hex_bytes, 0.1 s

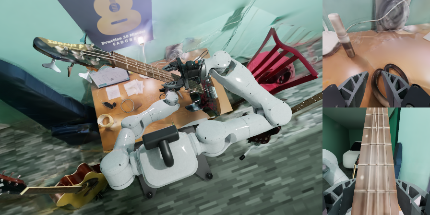R 4 689 302, -97 4 -25, -25 1 97, 53. L 49 1208 496, -6 61 79, 100 0 8, 24. Camera 1245, -1 97 24, 100 1 0

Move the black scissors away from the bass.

800800800800800800D827CF7FB8288287F27E8B07
